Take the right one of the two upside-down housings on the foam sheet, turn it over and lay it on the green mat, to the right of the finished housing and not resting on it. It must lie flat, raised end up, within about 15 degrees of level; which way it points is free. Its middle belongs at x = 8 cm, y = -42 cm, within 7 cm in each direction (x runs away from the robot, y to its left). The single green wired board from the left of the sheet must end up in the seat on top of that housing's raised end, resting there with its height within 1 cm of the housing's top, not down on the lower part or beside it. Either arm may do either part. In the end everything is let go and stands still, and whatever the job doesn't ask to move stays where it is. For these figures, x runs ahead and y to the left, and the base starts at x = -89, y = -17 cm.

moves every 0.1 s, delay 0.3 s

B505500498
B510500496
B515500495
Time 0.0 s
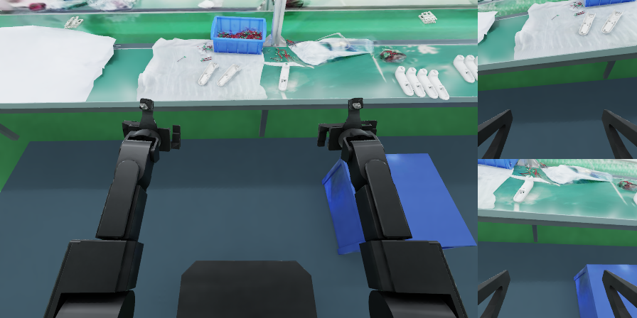C560 R575627357508550586599487498099e581607239 L441627357492552585599515500099e433606239

B519500494
B521500493
B521500493
B521500493
B521500494
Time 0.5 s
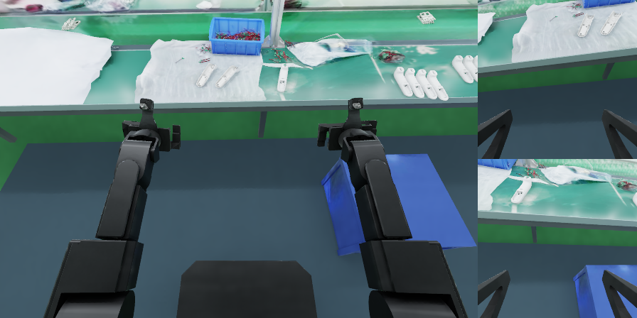C560 R572628350509550586599487497099e576608231 L438628351493552585599515499099e429607233

B521500494
B521500494
B521500493
B521500493
B520499494
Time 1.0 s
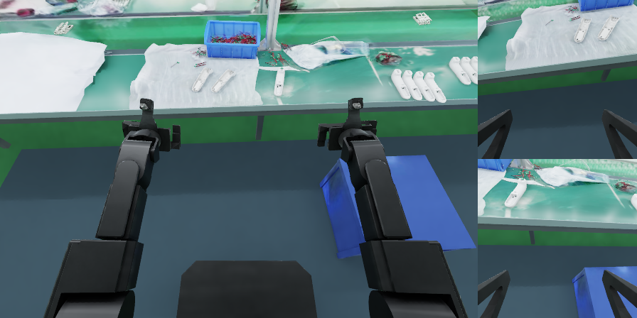C560 R572627353509550586599487497099e576607234 L438627354493552585599515499099e429606236

B520499494
B520499494
B521499493
B521499493
B521499493
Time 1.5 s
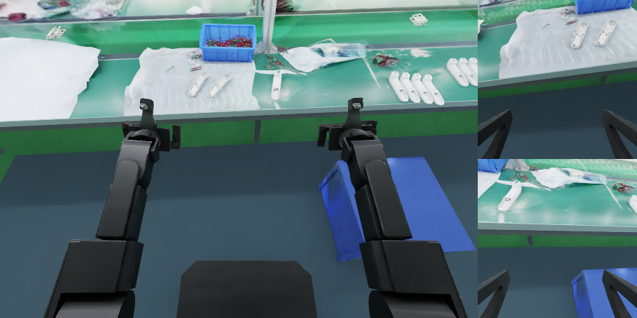C560 R574625355508550586599487498099e580605236 L440625354492552585599515500099e433604236

B521499494
B521499494
B521499494
B521499493
B521499493
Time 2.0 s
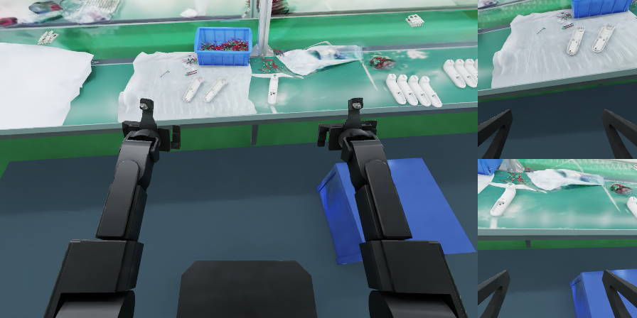C560 R572624358509550586599487497099e576603239 L437624359493552585599515499099e429603241

B521499493
B521499493
B521499494
B521499494
B521499494
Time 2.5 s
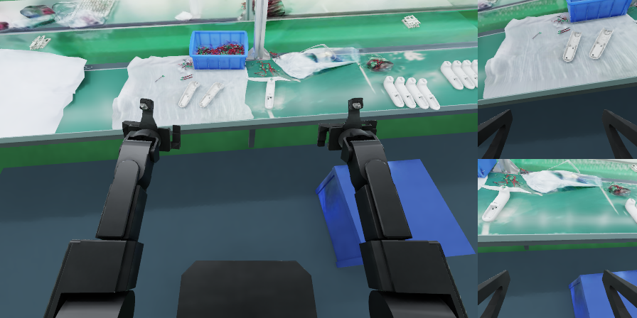C559 R571625354508550586599487498099e576605236 L436625354492552585599515500099e429604236

B521499493
B521499493
B521499493
B521499493
B521499494
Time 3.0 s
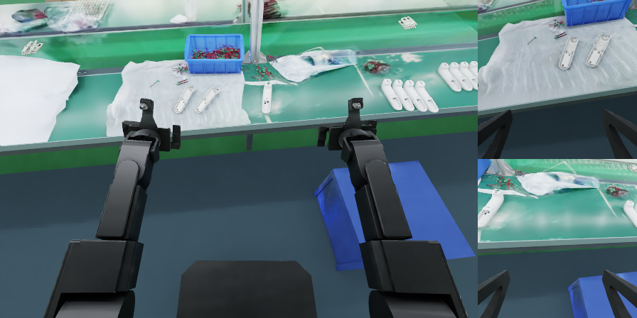C560 R574632354509550586599487497099e579612235 L440632354493552585599515499099e431611236

B521499494
B521499494
B521499493
B521499493
B521499493
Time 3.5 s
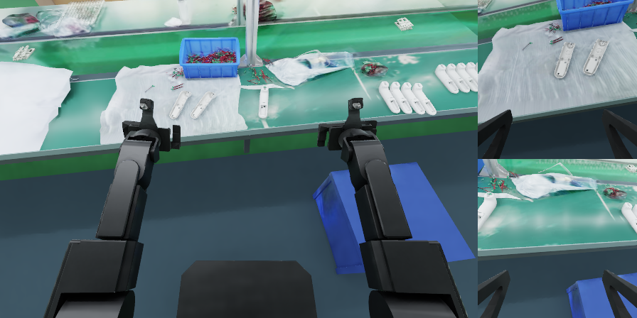C560 R570625355508550586599487498099e576605236 L436625355492552585599515500099e428604237

B521499494
B521499494
B521499494
B521499493
B521499493
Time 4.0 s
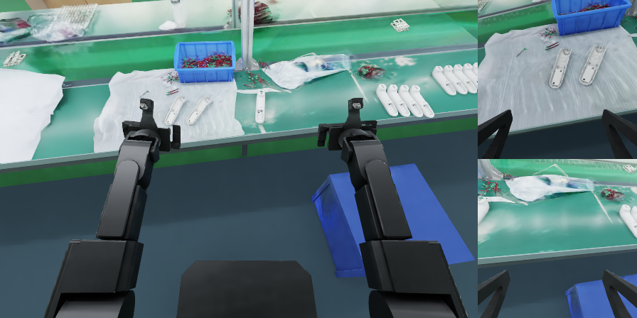C560 R573632354509550586599487497099e578612236 L439632355493552585599515499099e430611237

B521499493
B521499493
B521499494
B521499494
B521499494
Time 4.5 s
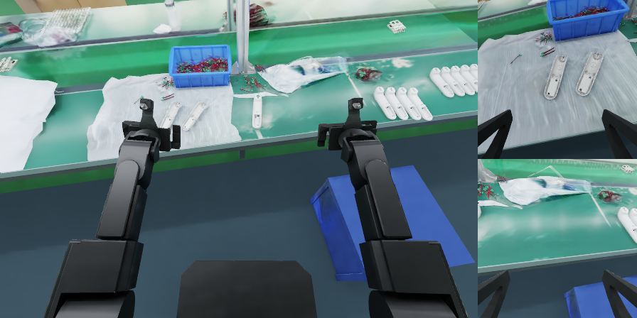C560 R575627353509550586599487498099e580607234 L440627353492552585599515500099e432606235

B521499494
B521499493
B520499493
B520499493
B520499493
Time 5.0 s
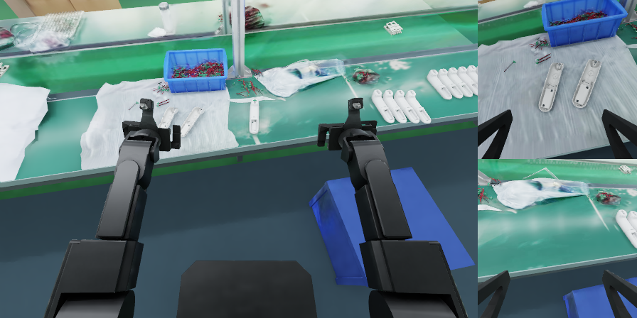C560 R577628354508550586599487498099e583608235 L442628353492552585599515500099e435608235

B521499494
B521499494
B521499494
B521499493
B521499493
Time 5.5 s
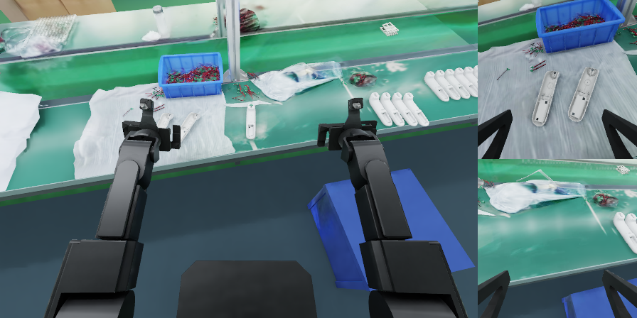C560 R577625354509550586599487498099e582605236 L443625354493552585599515500099e435604237

B521500493
B521500494
B521500494
B521499493
B521499493
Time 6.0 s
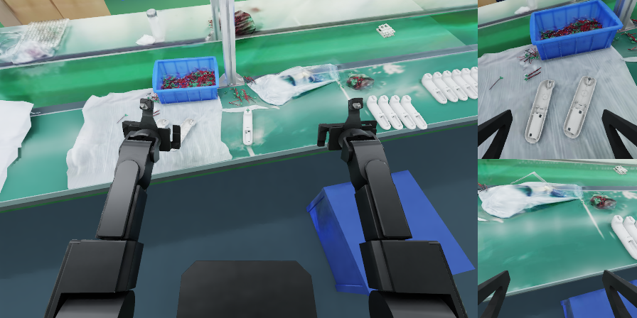C560 R575626352509550586599487497099e579606233 L440627353493552585599515499099e431606235

B521499493
B521499494
B521499494
B521499494
B521499494
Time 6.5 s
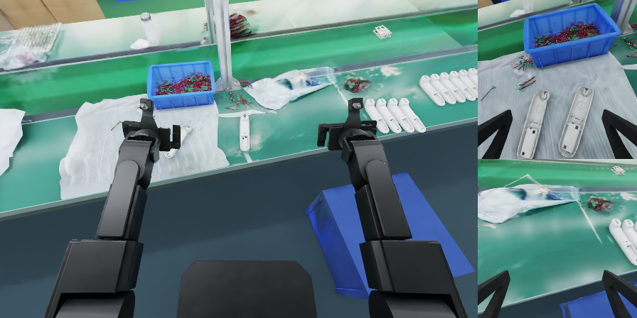C560 R577623351509550586599487497099e581603233 L442623352493552585599515499099e434602234

B521499493
B521499493
B521499493
B521499493
B521499494
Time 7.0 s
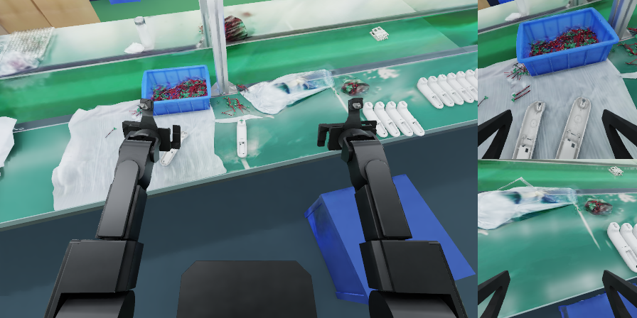C560 R575626352508550586599487498099e581606234 L440626351492552585599515500099e433605234

B521499494
B521499494
B521500494
B521500493
B521500493
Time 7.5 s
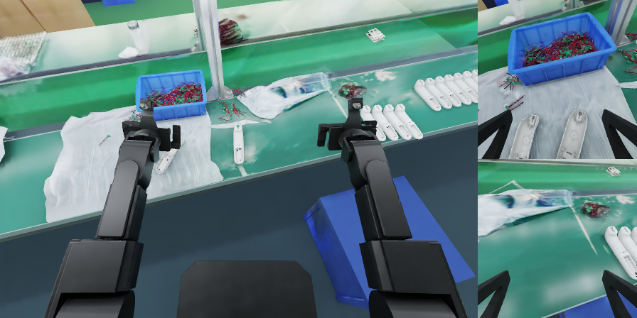C560 R572626349507550586599487499099e579606231 L438626347491552585599515501099e432605230

B521499493
B521499493
B521499494
B521499494
B521499494
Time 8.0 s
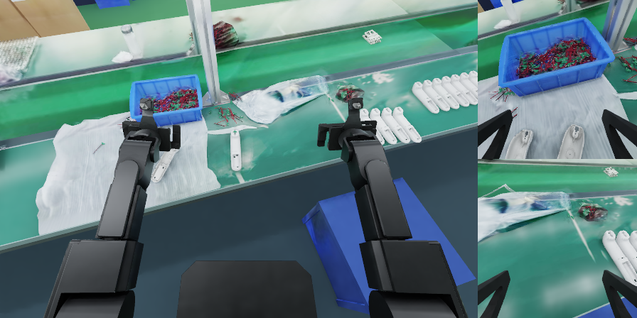C560 R571627349509550586599487497099e576607231 L437627350493552585599515500099e428607232

B521499493
B516499495
B511499497
B507500499
hold
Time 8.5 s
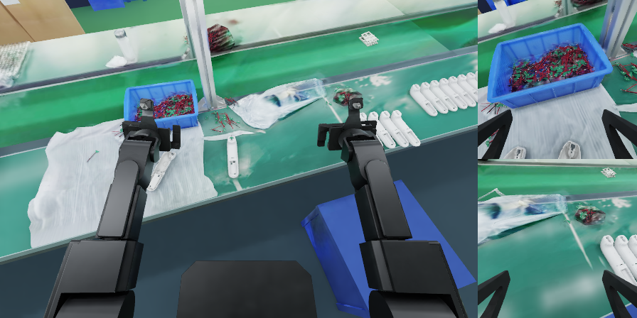C560 R573627349510550586599487496099e576607230 L439627351494552585599515498099e429607233

hold
hold
hold
hold
L500503497498501500460
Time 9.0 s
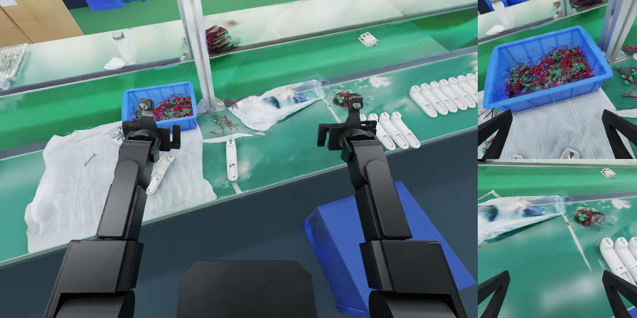C560 R571625353508550586599487498099e577605235 L437626353492552585599515500099e429605235

L500504495497503499460
L500508490494505498473
L494511484491507500494
L490514479488509500500
L490515476487510499500
L490513478488509500500
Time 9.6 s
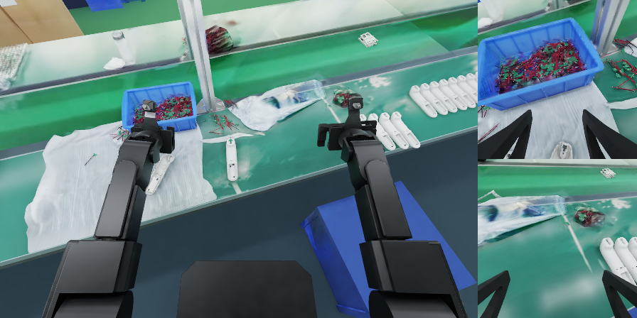C560 R571625353508550586599487498099e577605235 L440628352498557582599512495055e429605235

L491512481490508500500
L493509485492506500500
L493507491495503501500
L495508491495503500500
L495510489494503500500
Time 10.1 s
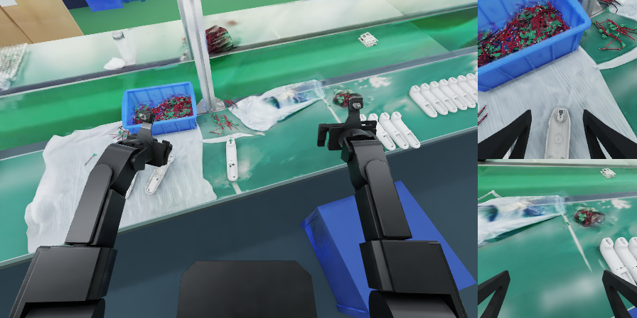C560 R571625353508550586599487498099e577605235 L439635342513572568597505475056e419601232

L491511490495503501500
L494511490495503500500
L494511490494502500500
L495510490494502500500
L495510490495503501500
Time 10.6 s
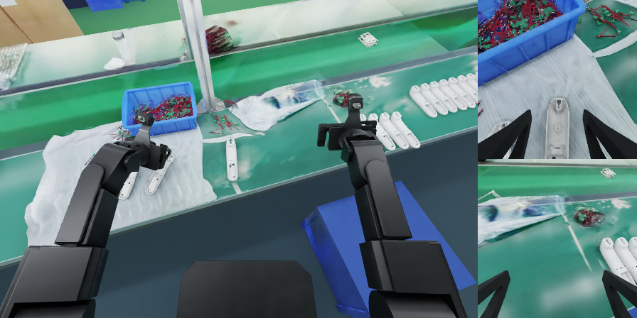C560 R571625353508550586599487498099e577605235 L438636338518577561595503469056e415600232

L495508493497502501500
L495507495
L496506496
L496505495
L496505496
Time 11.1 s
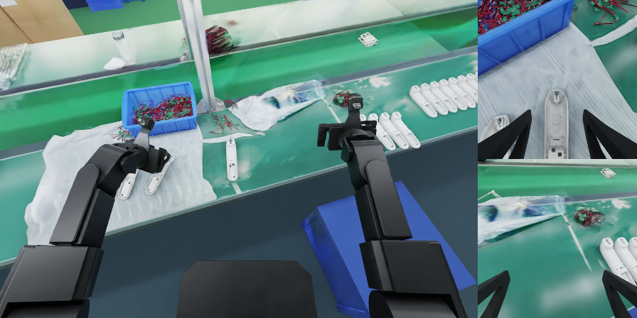C560 R571625353508550586599487498099e577605235 L437639336521580556594500465056e413599232

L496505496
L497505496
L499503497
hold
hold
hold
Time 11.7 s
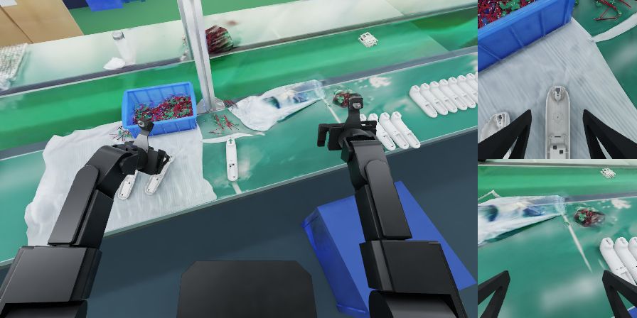C560 R571625353508550586599487498099e577605235 L436640335520581555594500465056e413598231

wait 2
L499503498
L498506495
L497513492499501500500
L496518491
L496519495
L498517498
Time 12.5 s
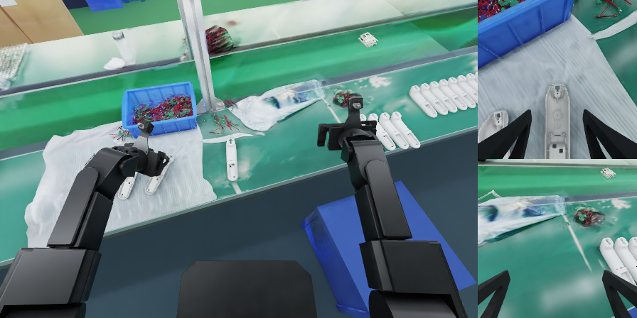C560 R571625353508550586599487498099e577605235 L436641334521581555594500465056e412598231

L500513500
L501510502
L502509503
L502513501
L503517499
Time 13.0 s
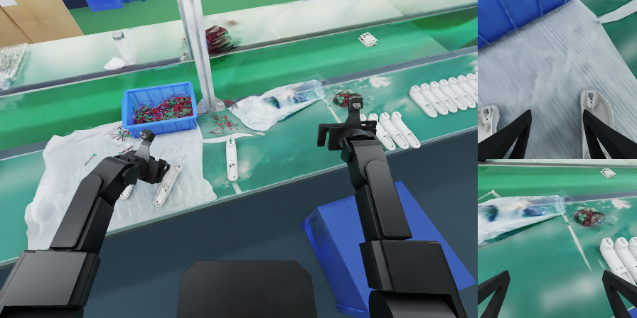C560 R571625353508550586599487498099e577605235 L435648332521581555593500464056e412598230

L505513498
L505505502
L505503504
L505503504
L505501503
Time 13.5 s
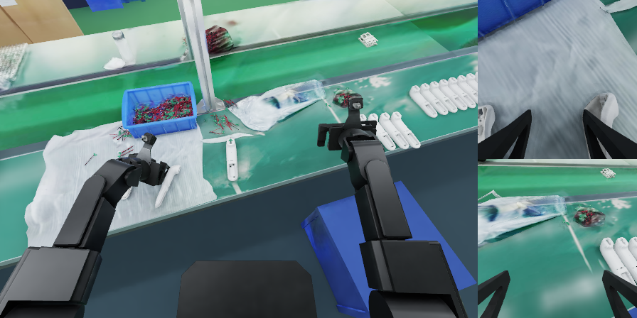C560 R571625353508550586599487498099e577605235 L434652332520582554594500465056e412598231

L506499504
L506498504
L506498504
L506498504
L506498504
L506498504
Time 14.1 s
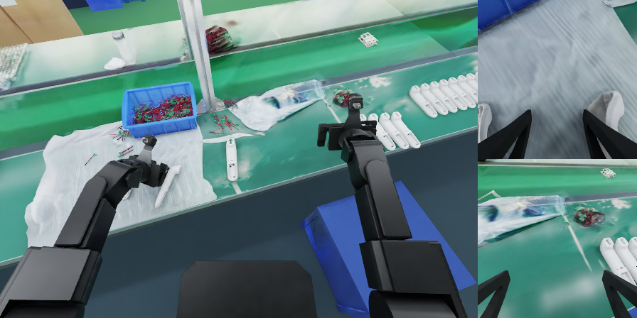C560 R571625353508550586599487498099e577605235 L434654332520582553594500465056e412598231

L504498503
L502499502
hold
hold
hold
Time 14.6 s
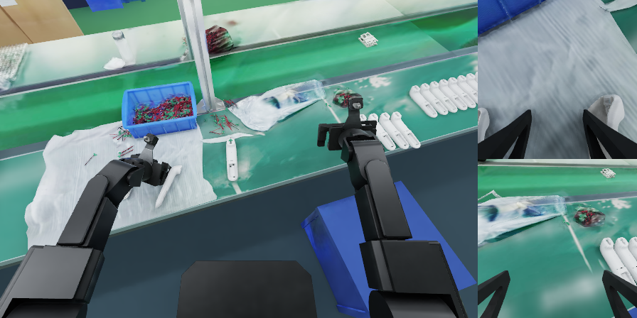C560 R571625353508550586599487498099e577605235 L435653332521582554593500464056e413598231

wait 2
L500499500
L500497500
L500493500
L500490500
L501485501
L500484501
L499482499
L499479498
L503479491
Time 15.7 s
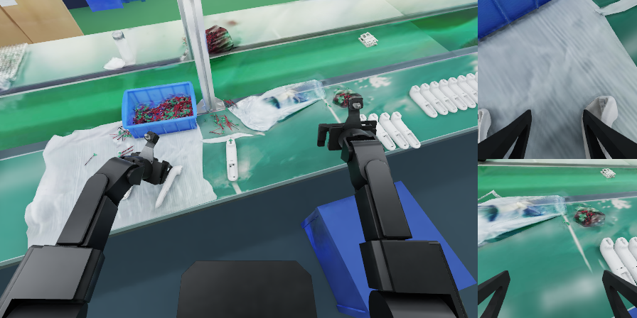C560 R571625353508550586599487498099e577605235 L436651333521582553593500464056e413598231

L507483482
L506492481
L508495484
L508495486
L508496484
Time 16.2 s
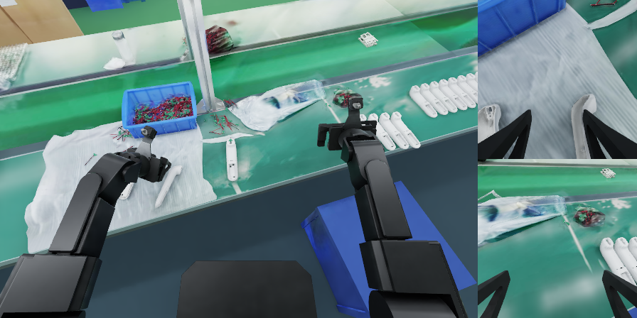C560 R571625353508550586599487498099e577605235 L438643330520582554593501464056e413599228

L507498484
L504498488
L503498490
L502499490
L502499490
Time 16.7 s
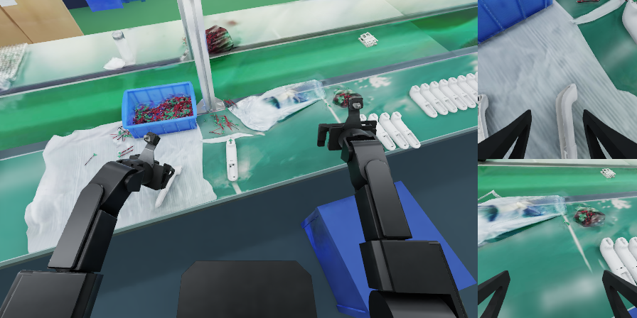C560 R571625353508550586599487498099e577605235 L442642325521581554593500464056e414599223

L503499489
L503499490
L501499492
L499499495
L498499496
